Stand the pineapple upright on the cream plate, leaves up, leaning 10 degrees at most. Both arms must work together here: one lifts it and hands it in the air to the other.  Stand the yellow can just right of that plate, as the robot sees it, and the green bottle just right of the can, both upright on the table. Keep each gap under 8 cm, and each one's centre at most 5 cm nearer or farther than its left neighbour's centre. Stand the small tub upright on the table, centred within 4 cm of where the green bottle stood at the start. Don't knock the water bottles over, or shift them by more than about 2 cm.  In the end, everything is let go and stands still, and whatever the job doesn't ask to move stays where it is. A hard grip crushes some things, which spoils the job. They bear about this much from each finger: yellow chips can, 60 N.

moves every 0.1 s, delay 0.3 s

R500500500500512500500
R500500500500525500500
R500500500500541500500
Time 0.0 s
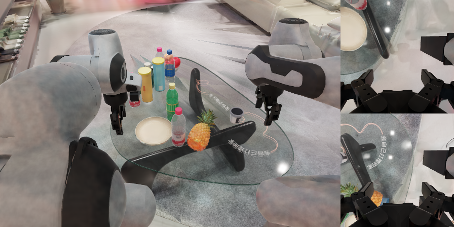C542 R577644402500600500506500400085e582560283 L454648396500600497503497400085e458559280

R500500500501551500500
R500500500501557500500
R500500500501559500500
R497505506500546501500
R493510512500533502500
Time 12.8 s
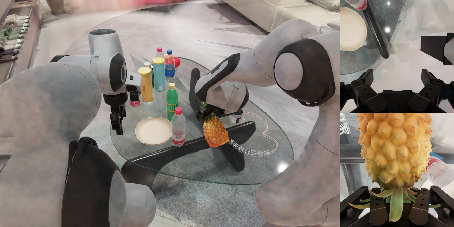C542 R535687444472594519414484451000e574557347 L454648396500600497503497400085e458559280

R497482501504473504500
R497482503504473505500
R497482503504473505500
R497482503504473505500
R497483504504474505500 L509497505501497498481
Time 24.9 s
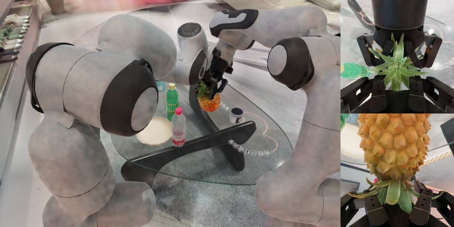C542 R530655445456570444579500439065e582571371 L532644447524589539581503442033e467553325

R500502501 L501495499
R500502501 L501495499
R500502501 L501495499
R500502501 L501496499
R500502501 L501496499
R500502501 L501496499
R500502501 L501496499
R504496506 L501496499
R508490511 L501496498
R514480519 L499500496
R519474526 L496507492
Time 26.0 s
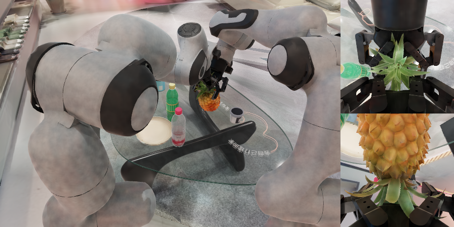C542 R530654445456570443579500439085e582571371 L532644448525589539581503442033e467553325

R518480524 L494512492
R522479528 L486516489497499501490
R525478531 L479518487496498501490
R522484526 L478518488496498501490
R522486526500501497500 L470507489495497502490
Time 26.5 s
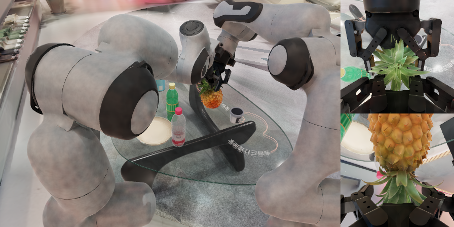C542 R532646449456570444580502440085e583572373 L534641448526587542580505441033e468553323

R521488524500501497500 L463496490494496502490
R514495523501501495473 L458484491492495503490
R508501523503502493473 L456475493491495503490
R503506522505502491473 L459469495490495503490
R501507517504502492488 L470479496492496501490
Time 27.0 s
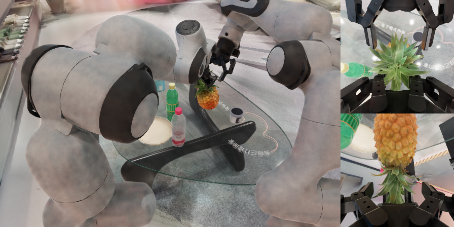C542 R537638455454569444579503439085e585576377 L529640447524588541581505442033e468553321

R495509521507503491500 L471481498491496501490
R492511526509504489500 L469483498490496501490
R490513530511504487500 L465481499489496501490
R494510525509503489500 L470486500491497501490
R491511528511504488500 L465488500491496501490
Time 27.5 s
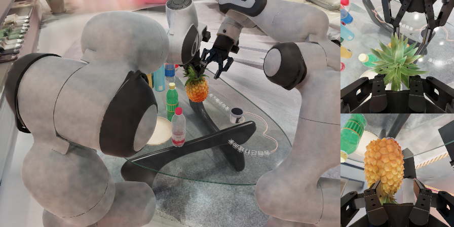C542 R536638460457573447578501438058e583578379 L519627447518591537584505446033e467553314

R490512533513505487500 L460491498490496502490
R490513535513506486500 L457493497489496502490
R487513536514506485500 L449499497489496503490
R486513538515506485500 L445506496489495503490
R487513538515506486500 L446512495490495503490
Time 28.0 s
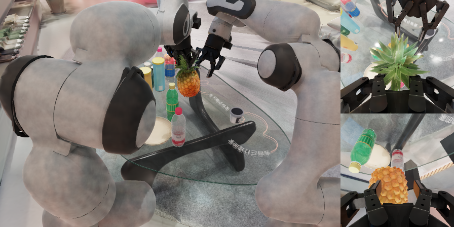C542 R530641466462582456576500435058e580578379 L510618448516593532586503450033e466552314

R487512538514506486500 L449525495489495504490
R488512538514506486500 L453534495489496504490
R491511536513505487500 L460538496489496503490
R493509533512505489500 L468549498489496503490
R496507530511504490500 L473558500489496502490
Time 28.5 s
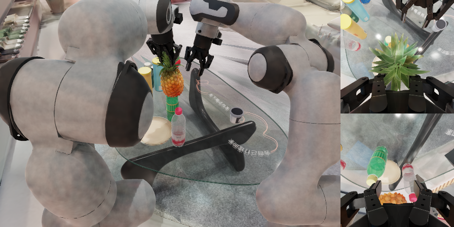C542 R521645476474593473572499430058e573579379 L493616448511596525590501456033e465552315

R498506529510504491500 L477563502488496502490
R502503525508503492500 L480566504489495502490
R504502520506503494500 L482567506489494502490
R506501517505502496500 L483567506490493502490
R508500516504502496500 L486554503492494502490
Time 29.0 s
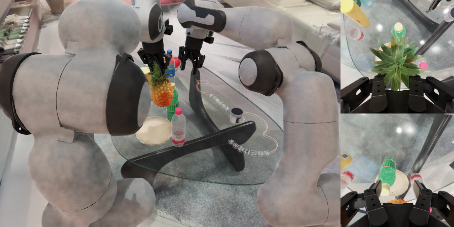C542 R515648482483597483569500427058e568582381 L484628449506598517591501459033e463552320

R509500515504502496500 L487554502492495502490
R508500515504501496500 L486554501492495502490
R505500512503501497500 L486556501491494502490
R502501508 L488549500492495501490
R500501504 L489548499493495501490
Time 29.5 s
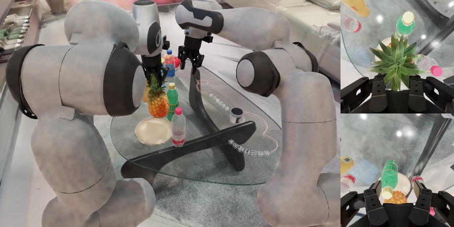C542 R516648485485598485568499427058e567583382 L480644452503599510593501463033e461554330

L489544499494496501490
L489540498494496501490
L489537497494496501490
R501499499 L490534496494497501490
R501499499 L490528496495497501490
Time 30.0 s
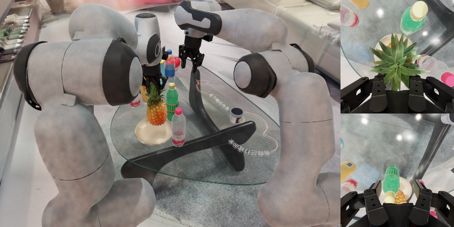C542 R517649487487598488567500426058e566585383 L478657454501600506594501466033e459556338

R501499499 L491526495496497501490
L491525495496497501490
L491525495496497501490
L491527494496497500490
L491528494496498500490
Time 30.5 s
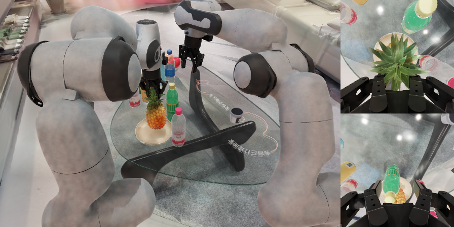C542 R517648488487598488567500426058e566585383 L478662454501600504594501467033e458557342

L491526493496498500490
L491523492496498501490
L492521492496498501490
L492519491496498501490
L492518491496498501490
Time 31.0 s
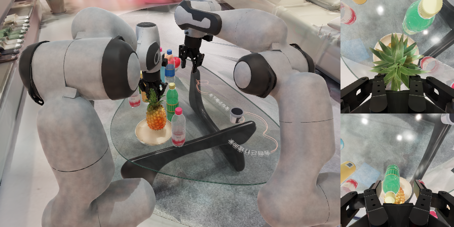C542 R517648488487598488567500426058e566585383 L477665455501600504595500468033e457557343

L492518491496498501490
L493517492496498500490
L495512495497498500490
L497506498
hold
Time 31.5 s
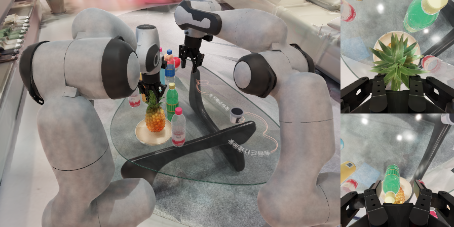C542 R517648488487598488567500426058e566585383 L476668454500600502595500468033e457558344

L500497501
R500499498 L501496501
R500499498 L501496501
R500499498 L501496501
L501496501
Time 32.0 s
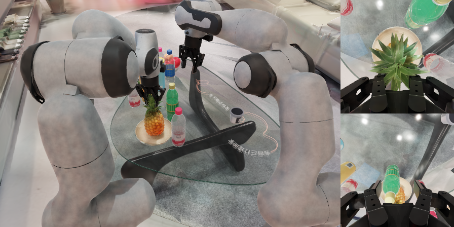C542 R517648488487598488567500426058e566585383 L475671452500600499595500470033e456558346

L500496500
R500501498 L500497500
R500501498 L500498499
R500501498 L500499498
R500501498 L500499498
R500501498 L500500498
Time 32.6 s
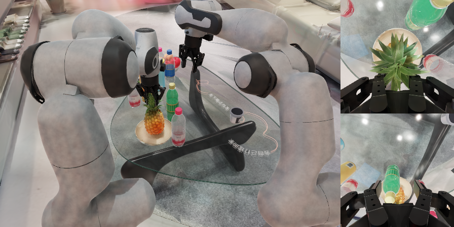C542 R517648488487598488567500426058e566585383 L475670453500600500595500470033e456558346

L500500498
L499500498
L499500498
hold
hold
hold
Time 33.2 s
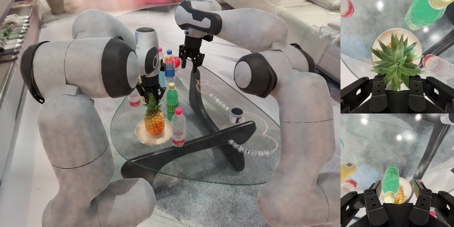C542 R517648487487598488567499426058e566585382 L475670453500600500595500470033e456558346

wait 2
L500502500
L500504499
L500507499
L500510499
L500513500
L501516500
L501516502
L502516504
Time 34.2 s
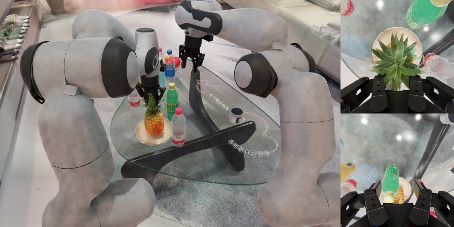C542 R517648487487598488567499426058e566584382 L475670452500600499595500470033e456558346

L502514505
L502512506
L502510506501500499534
L502509506501500499534
L502509506501500499534
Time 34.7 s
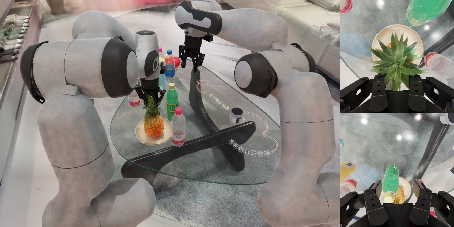C542 R517648487487598488567499426058e566584382 L475672451499600499595500470033e456558346

L502509505501500499528
L502508503500500499516
L501505502500500500505
L500502501
hold
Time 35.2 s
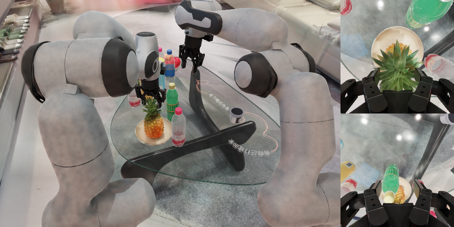C542 R517648487487598488567499426058e566584382 L475674452500600500595500470064e456559347

L500497501
L500497501
L500497500
L500497500
L500497500
L500488500
L500478499
L500465501
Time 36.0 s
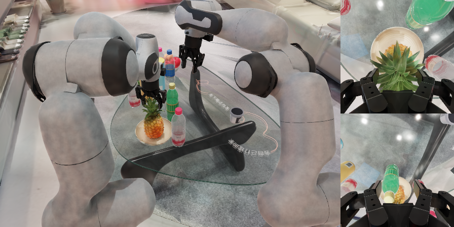C542 R517648487487598488567499426058e566584382 L475675453500600500595500470066e456559348

L499454503500500500500
L500462501
L500466511501499498519
L501472519502499497519
L501480520502498496519
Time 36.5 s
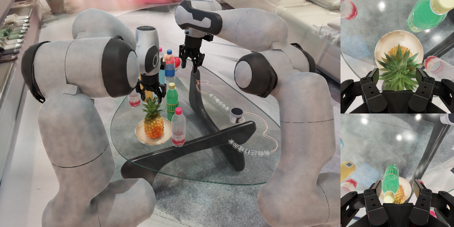C542 R517648487487598488567499426058e566584382 L475667455498600501595502470066e456559346

L501486529502498496507
L501492536503497495500
L501496544503497495500
L502501537502498496500
L501502541503498496500
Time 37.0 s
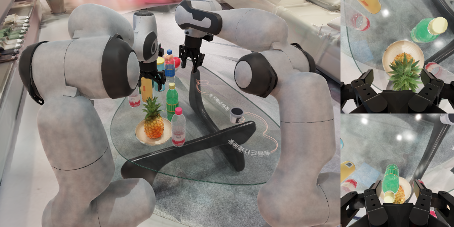C542 R517648487487598488567500426058e566584382 L473656463498600508596504472085e456558345

L499501544504498497500
L497499550505497497500
L497499543504497498500
L496498545504497498500
L495498547505497498500
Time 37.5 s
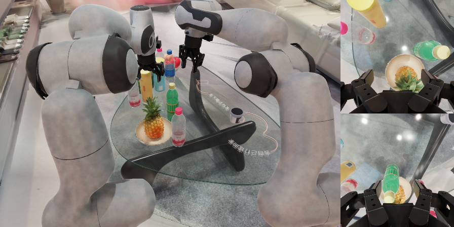C542 R517648487487598488567500426058e566584382 L472654474501599512597502475085e455561352

L493497551506497497500
L495498543505498497500
L493502545505498497500
L491504547506498498500
L490506552507497498500
